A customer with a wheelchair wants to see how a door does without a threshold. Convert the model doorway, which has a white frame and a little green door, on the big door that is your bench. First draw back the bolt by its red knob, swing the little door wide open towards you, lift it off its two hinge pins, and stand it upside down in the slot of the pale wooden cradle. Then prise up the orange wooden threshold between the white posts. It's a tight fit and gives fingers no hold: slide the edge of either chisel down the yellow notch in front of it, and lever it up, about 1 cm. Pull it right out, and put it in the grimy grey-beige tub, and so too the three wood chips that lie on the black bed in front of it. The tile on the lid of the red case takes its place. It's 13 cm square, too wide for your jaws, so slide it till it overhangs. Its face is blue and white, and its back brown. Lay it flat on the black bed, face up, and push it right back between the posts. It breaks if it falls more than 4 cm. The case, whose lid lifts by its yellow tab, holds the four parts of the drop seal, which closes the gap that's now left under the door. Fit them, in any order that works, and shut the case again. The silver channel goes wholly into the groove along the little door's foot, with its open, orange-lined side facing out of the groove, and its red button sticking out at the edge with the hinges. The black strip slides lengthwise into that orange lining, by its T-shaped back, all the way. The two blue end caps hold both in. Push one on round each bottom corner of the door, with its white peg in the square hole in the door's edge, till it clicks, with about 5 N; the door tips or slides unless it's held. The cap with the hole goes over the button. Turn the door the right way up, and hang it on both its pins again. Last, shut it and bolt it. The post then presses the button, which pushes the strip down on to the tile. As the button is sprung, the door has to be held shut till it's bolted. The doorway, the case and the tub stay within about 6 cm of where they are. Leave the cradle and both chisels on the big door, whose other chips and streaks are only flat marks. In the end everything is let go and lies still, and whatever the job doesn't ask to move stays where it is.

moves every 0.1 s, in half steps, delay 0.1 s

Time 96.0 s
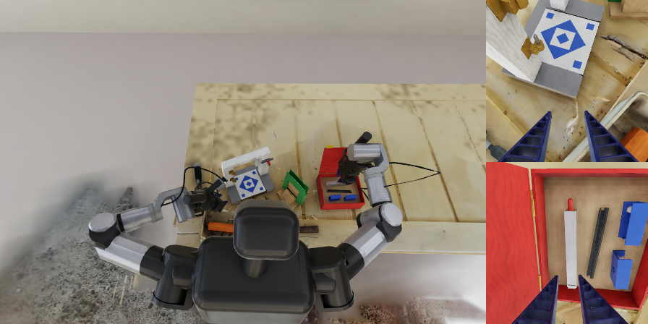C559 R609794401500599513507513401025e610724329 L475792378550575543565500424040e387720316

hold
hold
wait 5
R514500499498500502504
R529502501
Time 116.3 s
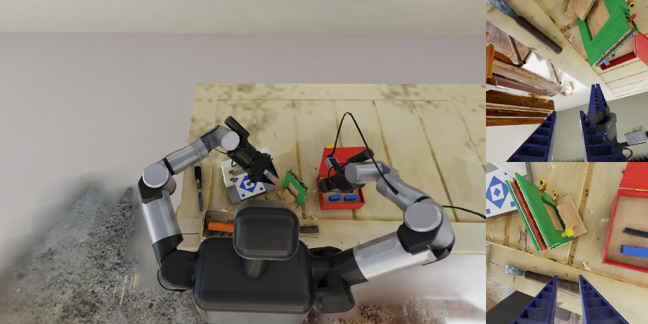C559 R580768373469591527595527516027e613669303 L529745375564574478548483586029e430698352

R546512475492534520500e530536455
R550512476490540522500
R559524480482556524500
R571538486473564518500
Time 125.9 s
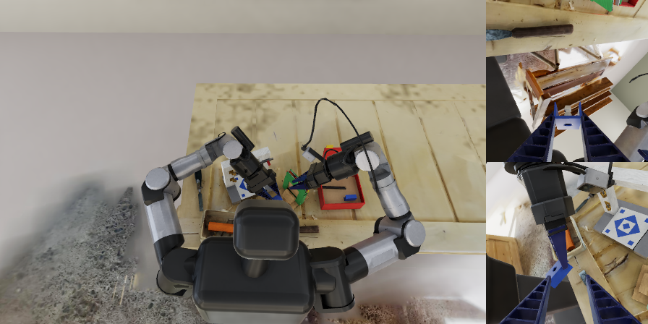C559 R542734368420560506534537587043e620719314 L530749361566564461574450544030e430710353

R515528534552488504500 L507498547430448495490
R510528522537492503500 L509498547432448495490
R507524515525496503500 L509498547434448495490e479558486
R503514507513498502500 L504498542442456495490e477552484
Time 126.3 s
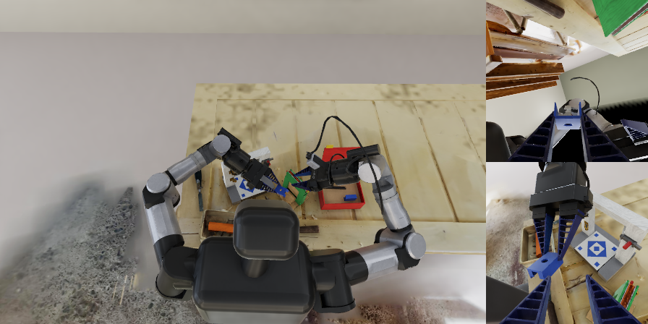C559 R544739373418555518527509596043e622725308 L532749370583542463548482586030e427719351

R502504502 L505496534450462494490
L505496524462472495490
L503500516475482497490
L503498507487492498490
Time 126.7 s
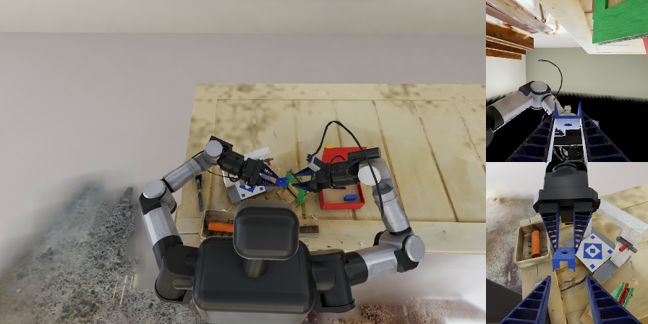C559 R544739374418554519527508596043e621727307 L532748375590531470529506595030e424725349

hold
hold
hold
R484512503498502502500
R469522508499504504500
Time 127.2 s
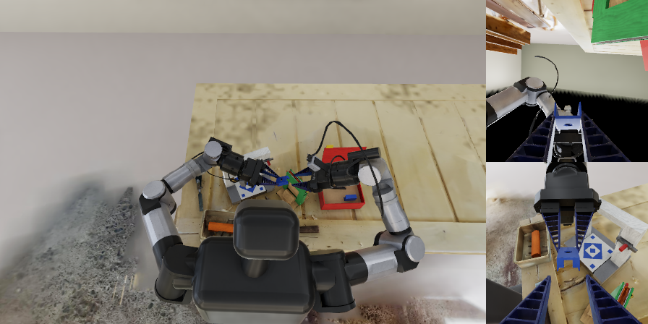C559 R543740374418554519528508596043e621728307 L533748376591530471527509596030e423726349

R460528506
R460526506
R465520507
R471516506
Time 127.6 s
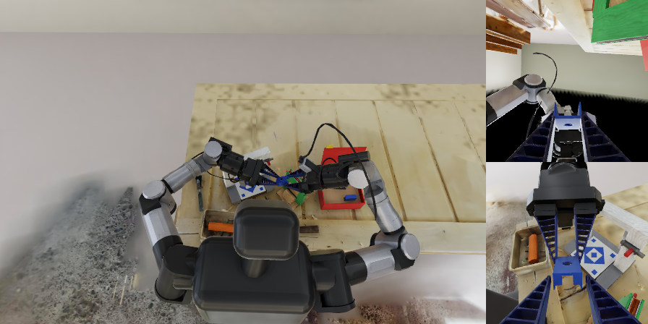C559 R536745376418553520529509595043e620731309 L533748376591530471527509596030e423726349

R484508503498500500460
R494500499498500500460
R498498500500500500470
R498498500500500500471
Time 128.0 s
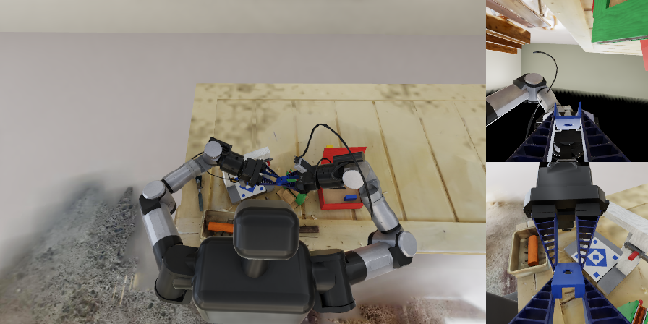C559 R534747376418553520529510595029e619731310 L533748376591530471527509596030e423726349

R498498500500500500471
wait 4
L500500500500500500516
L500500500500500500516
L500500500500500500514
hold
hold
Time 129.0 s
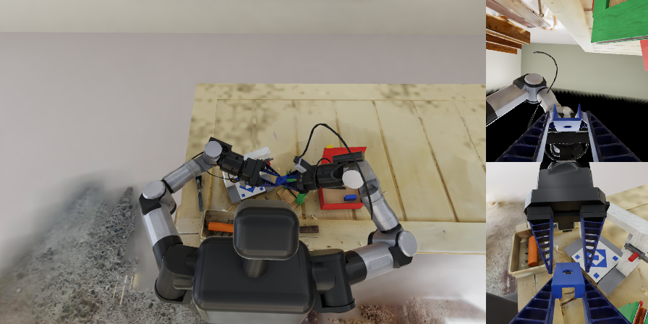C559 R534746376417553520529510595029e619731310 L533748376591530471527509596044e423726348

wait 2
L477494507
L456486513
L452484517
L462486514
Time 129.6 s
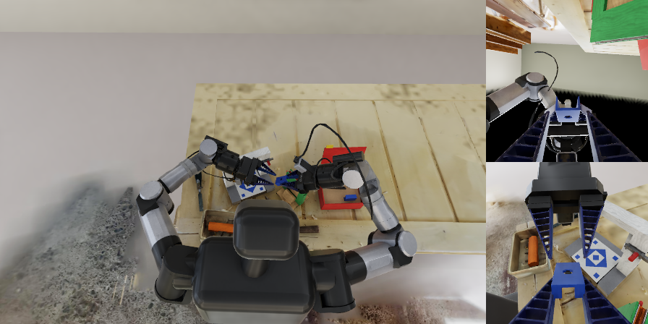C559 R534746376417553520529510595029e619731310 L526746378591530471527509596044e421725348

L479492506
L493496503
hold
hold
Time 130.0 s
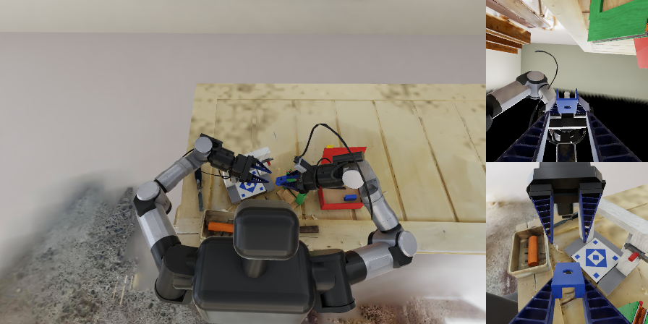C559 R534746376418553520529510595029e618730313 L524745379591530471527509596044e419724347

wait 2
R509516527491508487490
R519530553484518472490
R518548584478528460490 L515510493521506504496
R514566601472536450490 L532522486540510506500
R509562608470538449490 L547530479557516509500
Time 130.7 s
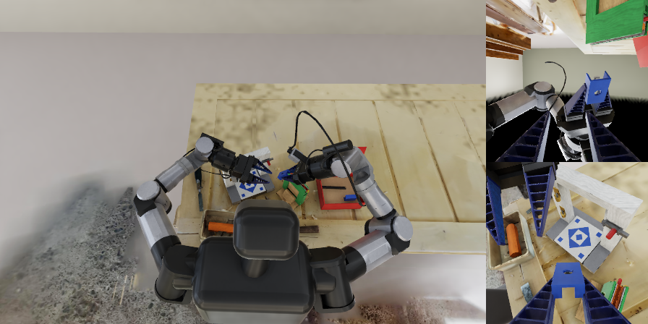C559 R538758392440577523551514585029e610723326 L526748378590536473530496595041e420722348

R509552610470538449490 L553540477568518513500
R513548587475536454490 L551538480572520512500
R516550560479532457490 L545540481572522512500
R518560527487524464490 L538542486572520512500
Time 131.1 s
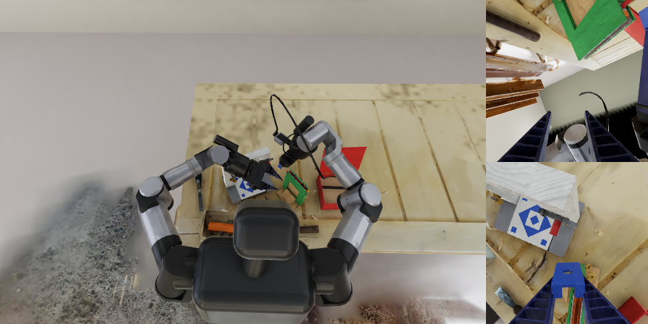C559 R541770409476595518575507566029e591716345 L536756376582555486544454577041e423719350

R513566504492520469490 L535542489572520512500e513488506
R512558489497510482490 L529544492570520513500e513490506
R508540486 L529542492570520513500
R509520492e515496495 L522544498572520512500
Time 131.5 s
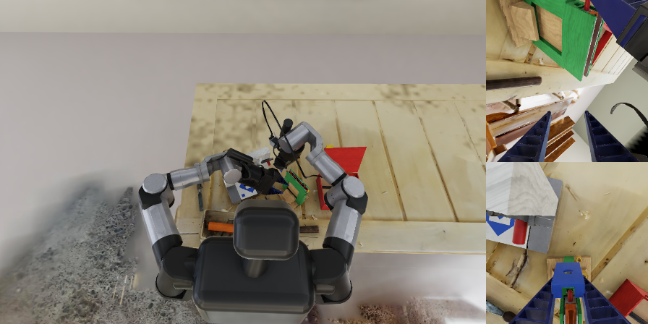C559 R544781409490598516580498559029e583717348 L542766376576565509558427537041e426716351

R504506497e508486498 L518544499570522513500
R501494504 L512546500568522513500
R498496502 L511544502570520513500e512556498
R498496502 L505548507570518513500e506580491
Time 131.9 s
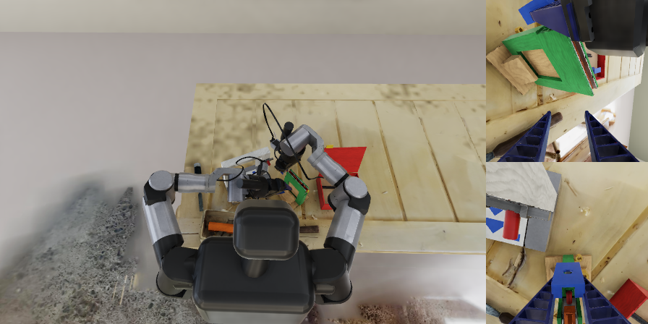C559 R544782408490598516580498559029e585716348 L544774379572561533567427487041e428718352

R498496502 L504546511567518511500
R498496502 L498546519568520513500
L492548522566518516500
L486544531566518516500
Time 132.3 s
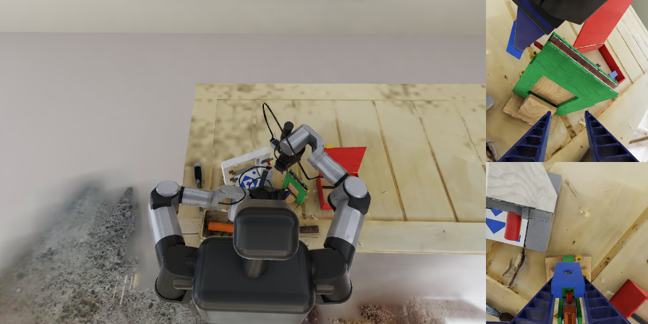C559 R544782408490598516580498560029e585716348 L545781383573547549568448449041e429731349

Re502486502 L483542538568518513500e483582454
Re502484502 L479538541562516512500e480578451
L479534541553512510500
L483520536540510508500
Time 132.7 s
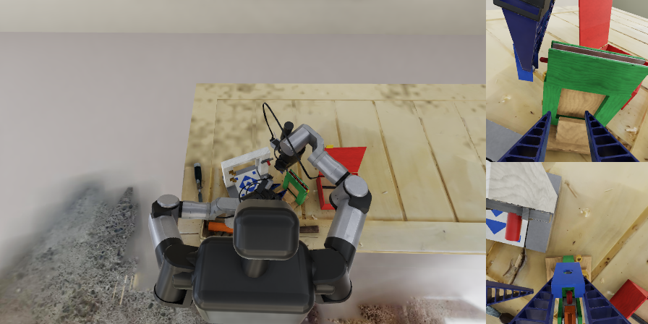C559 R544782408490598516580498559029e585714348 L542787392577525558562491422041e426746340

L484518523525506505500
L494506511513504502500
L498506502
hold
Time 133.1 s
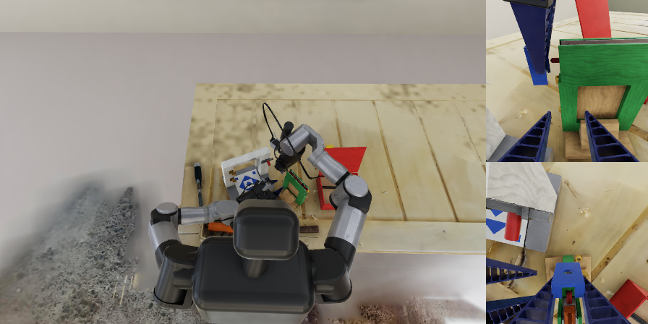C559 R544782408490598516580498559029e585714348 L540790395578521559560501420041e425751337

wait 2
R503500495 L516500511
R507498493 L531500521
R505500493 L533500524500498500500
R501502496 L529504523
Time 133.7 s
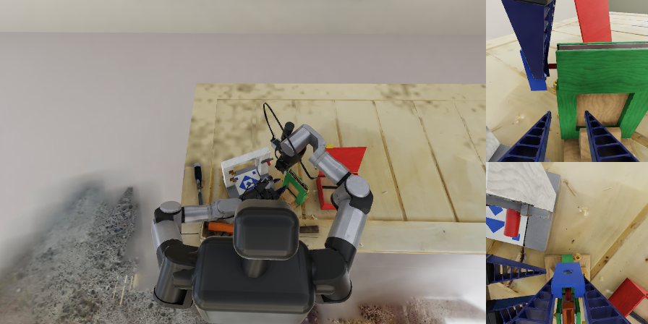C559 R545781408490598516580498559029e586714347 L545790398578520558560501420041e429751338

R499502496 L522504518
L517504515
L510502508500500500460
L502502502500500500460
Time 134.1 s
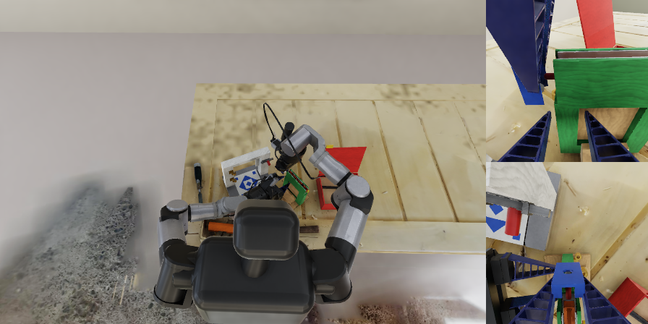C559 R545781408490598516580498559029e587714347 L548790401578521559560501420027e434751339

L500500500500500500473
L500500500500500500475
L500500500500500500475
L500500500500500500475
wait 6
R506500499498500502490
R511500496497500505490
R515500491
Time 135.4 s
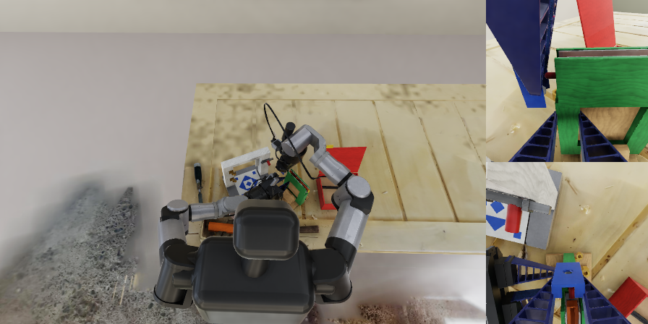C559 R545781407489598515580500559029e587714347 L548790401578521559560501420026e434751340

R512500489
R508500486
R509500486
R509500486
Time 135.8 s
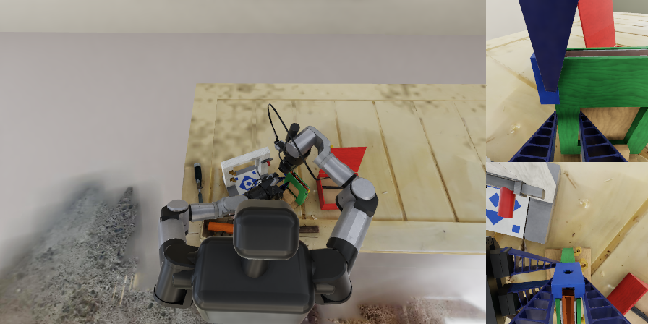C559 R548781405488598515581501559029e590714345 L548790401578521559560501420026e434751340

R510502488
R508502488498500498490
R508502488
R508500488496500499490
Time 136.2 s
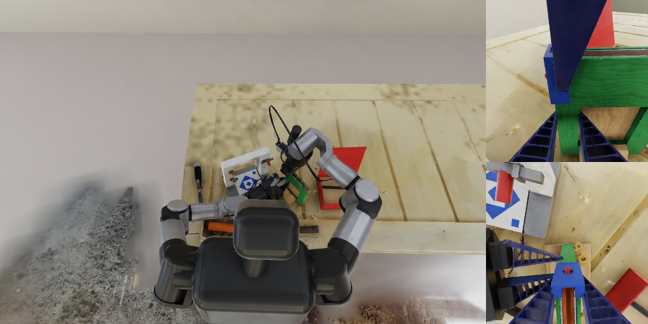C559 R550781403489598514581501559029e593714344 L549790401578521559560501420026e435751340

R508500488495500497490e504486499
R506500491e504486499
R505502495 L495500505
R503502495 L495502505
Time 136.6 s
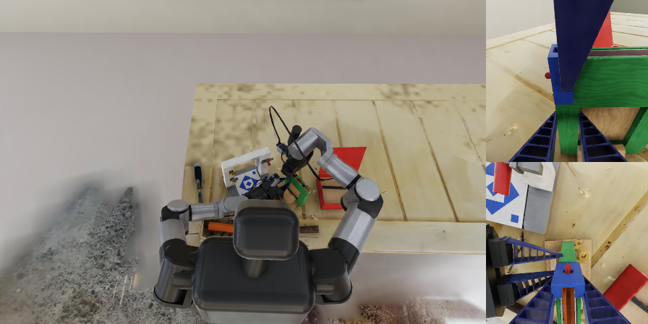C559 R550781401489599513581501559029e593713344 L549790400579521558559501419026e435751340

R503502495 L495502507
R503502495 L495500507
R503502495 L493500507
R503502495 L493500507
R503500495 L493500507
R503500495 L493500507
R501502496 L493500507
R501502496 L493502507
R502502498 L493502507
R502502498 L493502507
R500500500500498500514 L493500507
R497500505502498502513 L493500507
R497500505502500502511 L495500505500498502515
R497500505 L503500495500502500515
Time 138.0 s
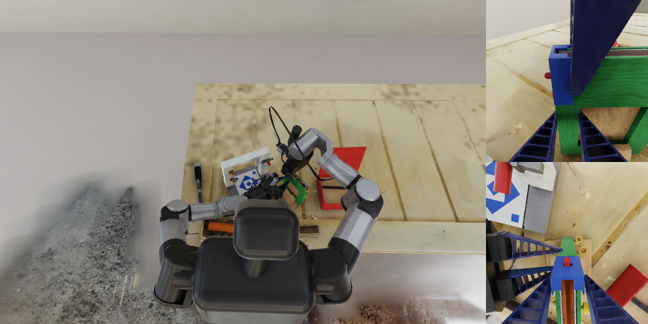C559 R550781401489599513580501559040e593713344 L548790402578521559561501420026e434751340

L505500493500502500513
L505502493
L505502493
L506500491
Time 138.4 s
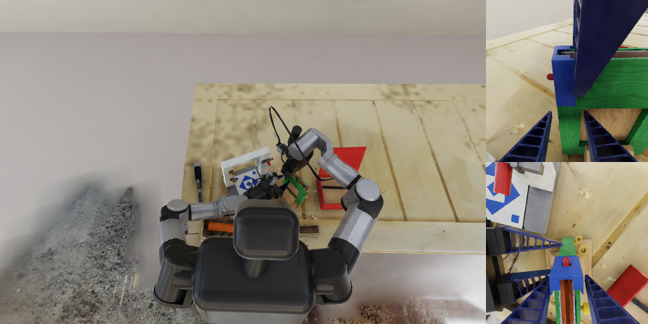C559 R550781401489599513581501559041e594713344 L548790402577521560561501421039e434751340

L506502491
R500470500 L488496478
R500440500 L468492463
R499432504 L466494460
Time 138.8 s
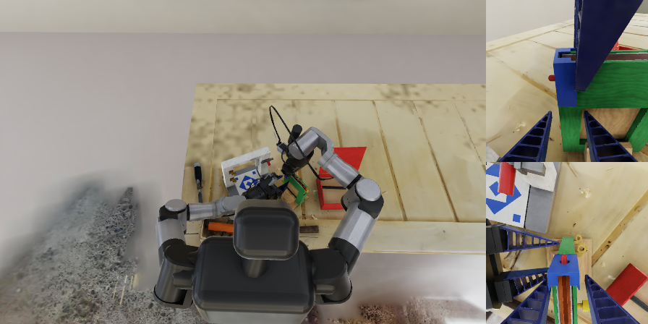C559 R550776401489599513581501559041e593711344 L544789400577521560561502421039e431750339

R499442504 L476494460
R500468502 L491496473
R501488504 L501502484
L506502489
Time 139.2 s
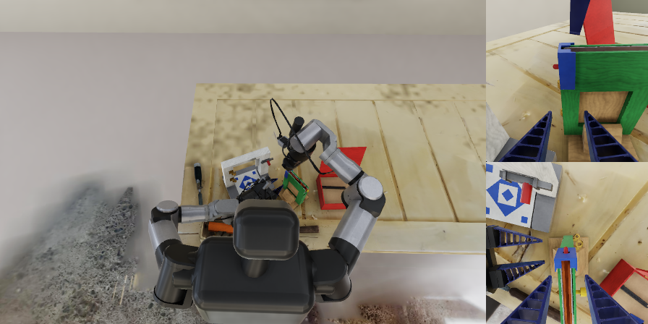C559 R550769402489598514581501559041e593707344 L540788397577521560561501421039e425749338

L506502491
L506502491
L504502491
L504502491
L506502491
L506502491
L506502491
L506502491
L506502491
L505502493
L503500493
L501500496
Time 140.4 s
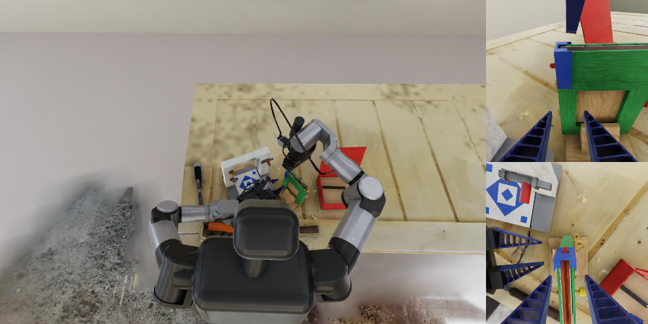C559 R550769402489598514581501559041e593707344 L540788396578521559560501420039e425749338

hold
hold
hold
R528492497497490496489
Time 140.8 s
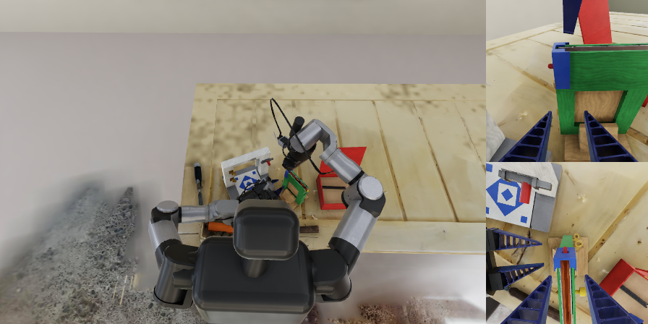C559 R550769402489598514581501559041e593706344 L541788395578521559560501420039e425749338

R554486494493480493489
R588498491491470487493
R608514487493460483500
R617540483492460479500
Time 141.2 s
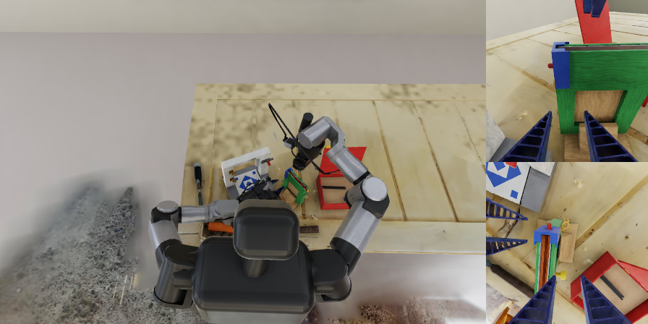C559 R566768400495600507564498577031e597705342 L541788395578521559560501420039e425749338

R613558482494460479500e536500475
R606572481494462479500e535506473
R606576481494462479500
R598582479492462481490
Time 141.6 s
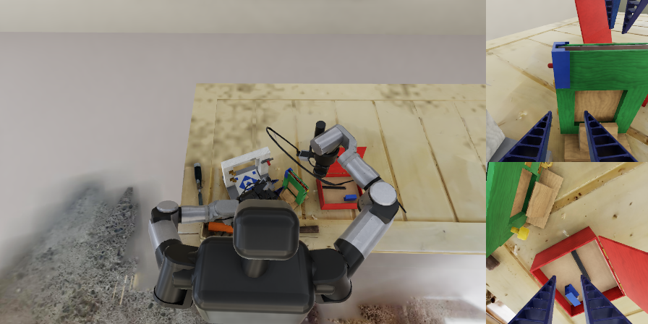C559 R589781397509600504538493592031e604707336 L541788395578521559560501420039e425749338

R595582477492464481490
R577574479494466481494
R563564478497470482500
R541548482497478486500
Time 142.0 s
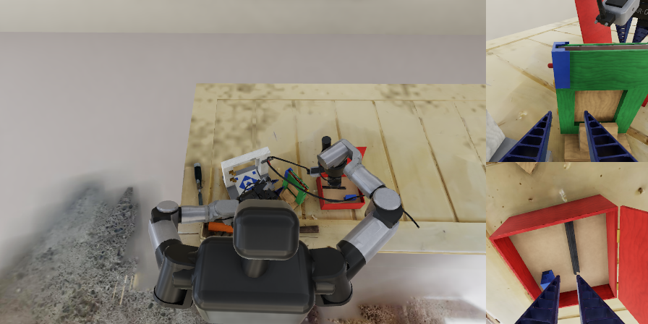C559 R606795394522598505512493599021e608711332 L541788395578521559560501420039e425749338

R529536484498484488500
R511518492499490494500
R503508493
hold
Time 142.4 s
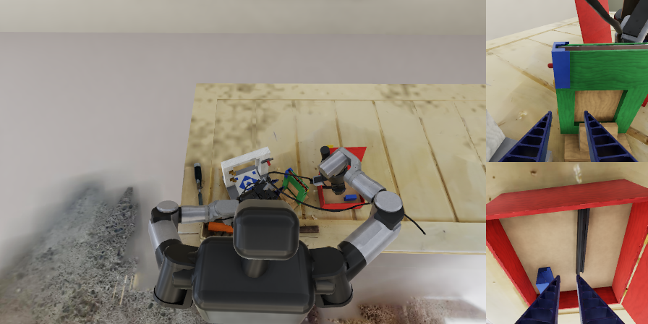C559 R609799392526596505505493600021e610712331 L541788395578521559560501420039e425749338

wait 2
R516512511
R531520522
R535528522
R530532519500504500500
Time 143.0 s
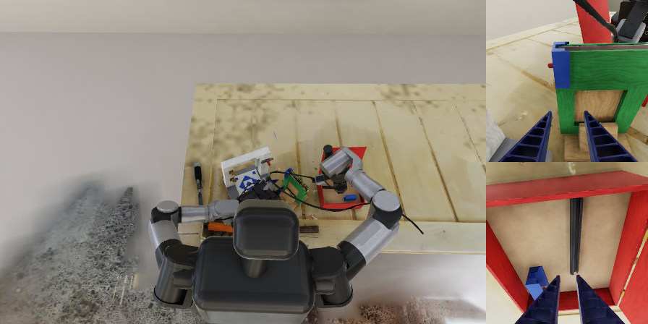C559 R613802395526596505504493600021e609714331 L541788395578521559560501420039e425749338

R520532508
R511530502
R506524499
R504518499
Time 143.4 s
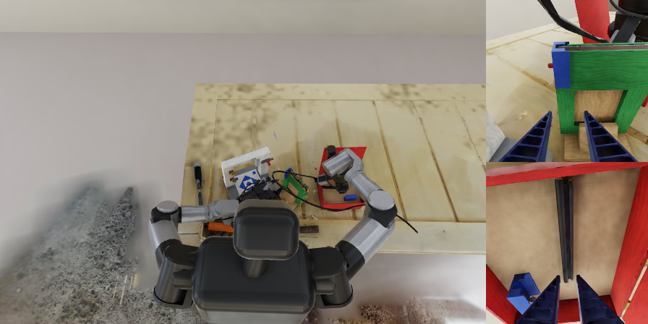C559 R617808397526596505506493600021e607717333 L541788395578521559560501420039e425749338

R502510500500500500478
R500506500500500500478
R498504500500500500489
R498504500500500500489
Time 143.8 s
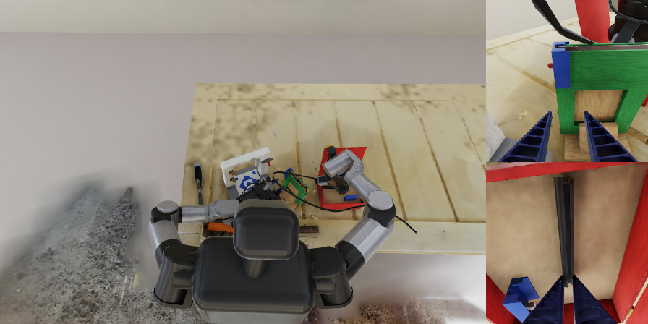C559 R617809397526596505506493600012e607717333 L541788395578521559560501420039e425749338

R498504498500500500489
R498480498
R498456498
R499446504e508462498
R497454505e504464499
R500474502
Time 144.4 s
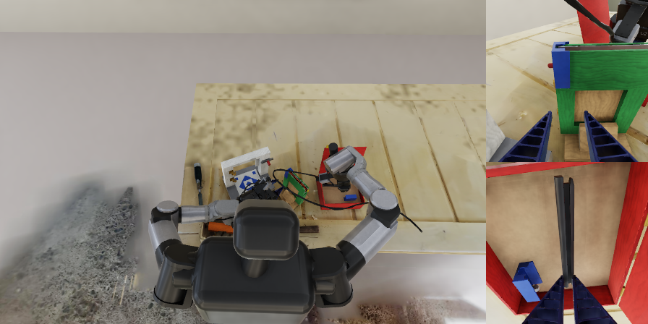C559 R617801396526596505506493600012e608713332 L541788395578521559560501420039e425749338

R498490502
hold
hold
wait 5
R488482480503494504490 L486480478504500491490
